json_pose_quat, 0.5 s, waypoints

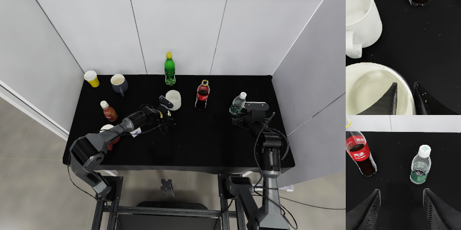R 247 -317 285, 79 0 -62, 0 -100 -1, 45. L 311 -2 119, 34 -39 -85, -66 -75 8, 17. Camera -120 -35 977, 47 2 -88, -1 -100 -2
{"right": {"position": [0.247, -0.317, 0.285], "rotation": [0.002, -0.900, 0.003, -0.436], "gripper": 0.045}, "left": {"position": [0.311, -0.002, 0.119], "rotation": [0.131, 0.905, -0.330, 0.236], "gripper": 0.017}}

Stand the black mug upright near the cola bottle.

{"right": {"position": [0.247, -0.317, 0.286], "rotation": [0.002, -0.899, 0.003, -0.437], "gripper": 0.046}, "left": {"position": [0.269, -0.170, 0.126], "rotation": [0.169, 0.842, -0.458, 0.230], "gripper": 0.000}}
